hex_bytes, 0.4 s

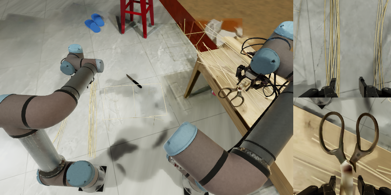R 484 590 471, 6 100 5, -64 0 76, 44. L -454 875 687, -14 98 -13, -97 -16 -16, 45. Camera 1043, 0 83 56, 100 0 0

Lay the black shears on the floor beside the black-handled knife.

8098047FB80280481DF448008008008008008007CC
